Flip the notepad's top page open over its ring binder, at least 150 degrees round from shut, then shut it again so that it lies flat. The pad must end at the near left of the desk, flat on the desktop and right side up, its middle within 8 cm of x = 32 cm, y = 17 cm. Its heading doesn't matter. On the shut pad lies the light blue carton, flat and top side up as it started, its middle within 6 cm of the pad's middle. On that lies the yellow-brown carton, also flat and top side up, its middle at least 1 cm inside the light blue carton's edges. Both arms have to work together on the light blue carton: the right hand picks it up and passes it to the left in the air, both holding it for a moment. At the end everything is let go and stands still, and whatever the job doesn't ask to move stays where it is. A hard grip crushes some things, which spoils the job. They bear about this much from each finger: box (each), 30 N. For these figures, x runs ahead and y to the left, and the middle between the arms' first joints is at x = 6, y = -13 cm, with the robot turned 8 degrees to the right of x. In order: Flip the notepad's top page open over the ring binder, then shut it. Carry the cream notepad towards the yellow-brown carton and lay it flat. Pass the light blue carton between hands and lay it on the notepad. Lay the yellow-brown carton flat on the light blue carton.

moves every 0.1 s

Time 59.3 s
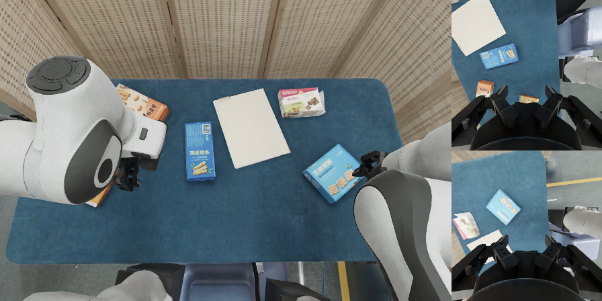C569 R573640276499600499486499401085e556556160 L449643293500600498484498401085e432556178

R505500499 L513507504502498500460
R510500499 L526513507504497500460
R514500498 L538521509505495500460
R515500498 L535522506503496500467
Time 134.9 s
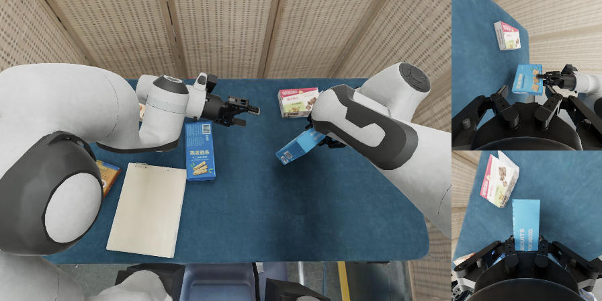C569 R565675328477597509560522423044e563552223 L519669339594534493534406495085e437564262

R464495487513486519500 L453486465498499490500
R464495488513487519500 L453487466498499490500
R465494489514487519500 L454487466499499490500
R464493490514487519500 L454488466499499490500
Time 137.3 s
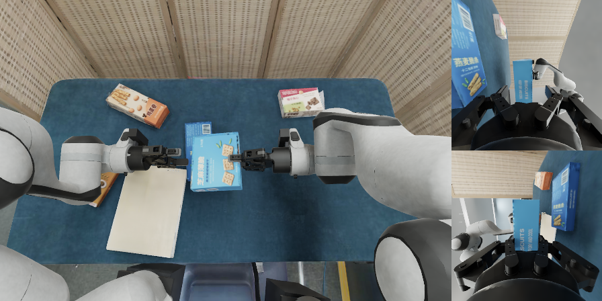C569 R503672306401513501513599498044e563562242 L471673309600491499491400498085e412570263

R500492509502499505500 L525495495
R500496507501499504500 L519497495
R499500504 L516498495
R499502501 L514498496498498502500
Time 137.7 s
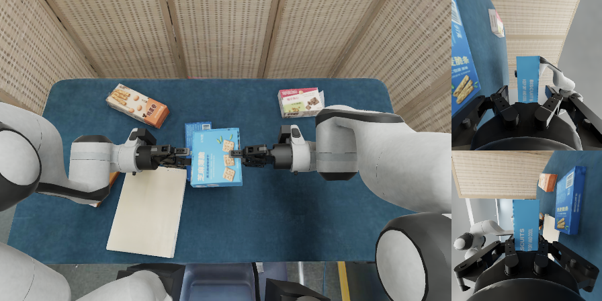C569 R503671309400509501509600499044e564563244 L477672309599489498489401499085e414570264

R499502499 L513498496499498503500
L513498495499499503500
L513498495499499503500
L513497495499499503500
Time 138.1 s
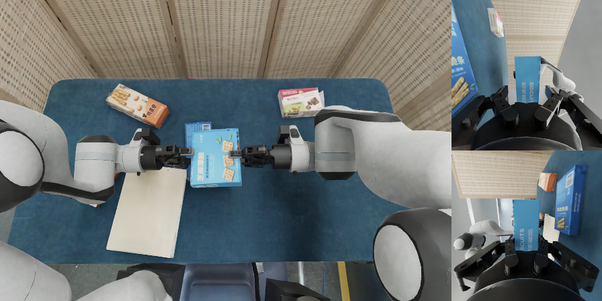C569 R503671309400508501508600499044e564564245 L480672309599488499488401499085e415570264

R501498499 L513497495499499503500
R501498499 L510497495499499503500
R501499499 L507498495499499503500
R501499499 L504498495499499503500
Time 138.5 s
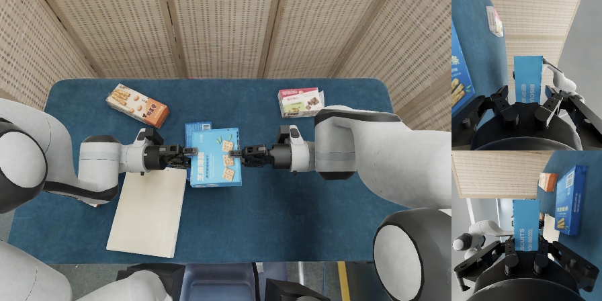C569 R503671309400508501508600499044e564564245 L482672309599488499488401499085e416570265

R501499498 L502498495499499503500
R501499498 L502498495499499504500
R501499499 L502498495499499504500
R500499499 L502497495500499503500
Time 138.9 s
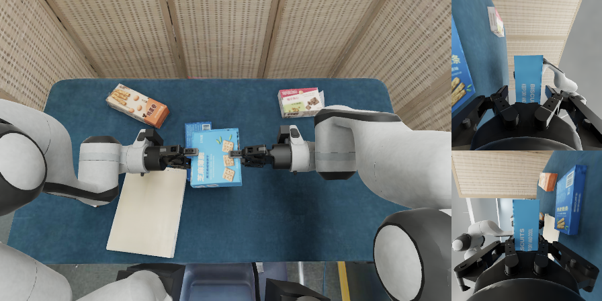C569 R503671309400509500509600499044e564564245 L483672309599490500490401499085e417569264

L502497496
L501499498
hold
L499501501
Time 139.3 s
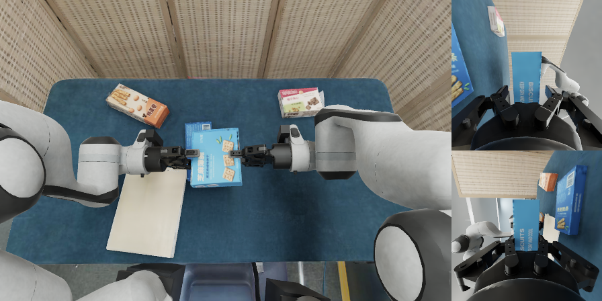C569 R503671309400509500509600500044e564564245 L483671308600492500492400499085e418567262

L498502502
L499502502
L499501501
hold
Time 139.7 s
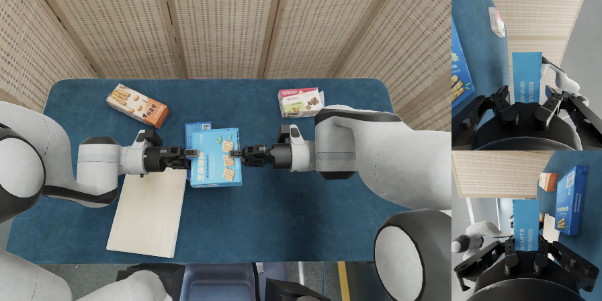C569 R503671309400509500509600500044e564564245 L483672308600492500492400499085e418567262

hold
L500501501499501499460
L500501501499501499460
L500501501499501499462
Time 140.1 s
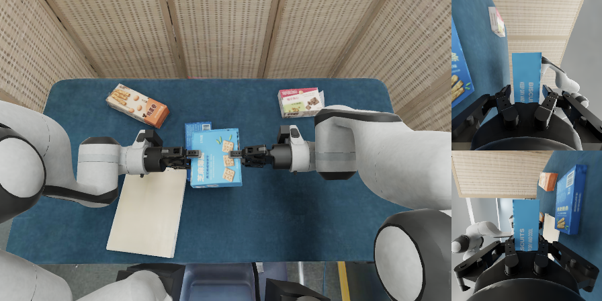C569 R503671309400509500509600499044e564564245 L483672308600492500492400499068e418567262

L500501501499501499472
L500501501499501499481
L499500501500501499490
hold
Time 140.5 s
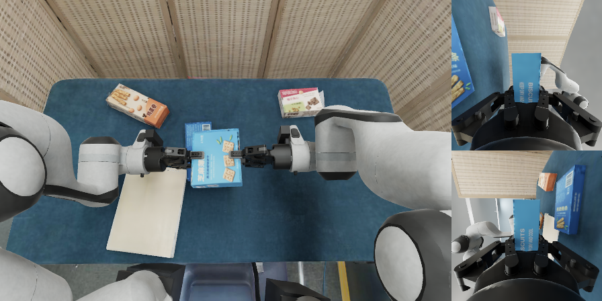C569 R503671309400509500509600499044e564564244 L483672308600492500492400500045e418567262

hold
hold
hold
hold
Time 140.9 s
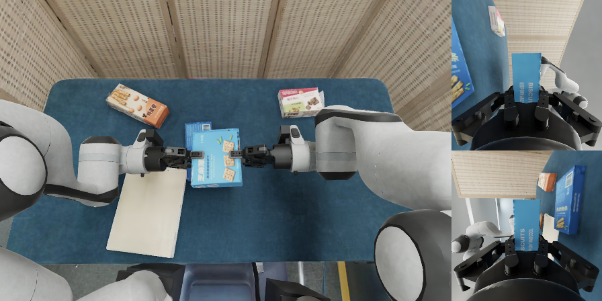C569 R503671309400509500509600499044e564564244 L483672308600491500491400500045e418567263

hold
hold
hold
hold
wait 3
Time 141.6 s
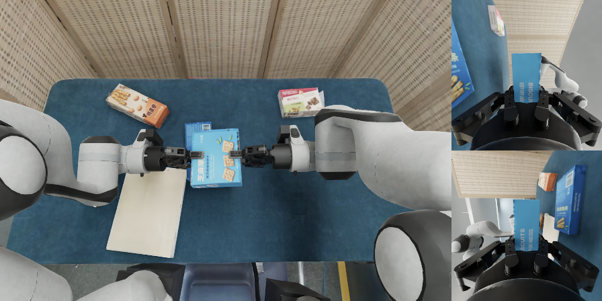C569 R503671309400509500509600499044e564564244 L483672308600491499491400500045e418568263

R500499500500500501540
R500499500500500501540
R500500500500501500538
R502503501500501499529
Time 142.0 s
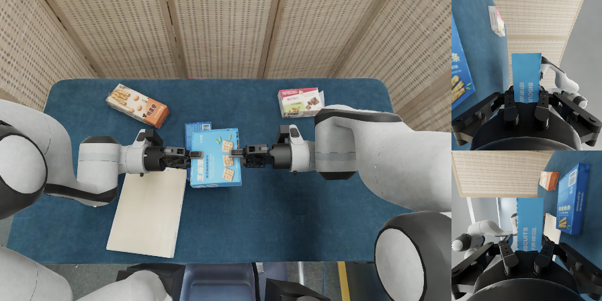C569 R502670308400508500508600500069e564563244 L483672308600491499491400500045e418568263

R502504501500501499521
R502504502500501499512 L501499499
R502504502 L501499499
R502504503 L501499499
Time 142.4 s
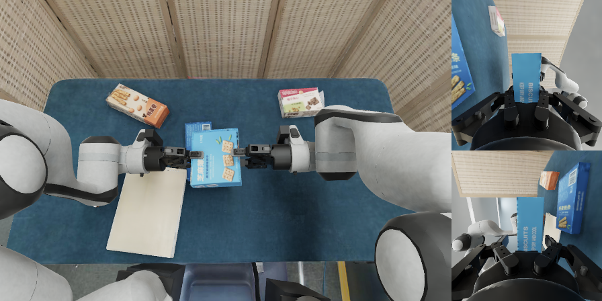C569 R502670308400508500508600499085e564563244 L483672308600491499491400500045e418568263

R502504503 L501499499
R502504503 L501499499
R501503502 L501499499
R500502501
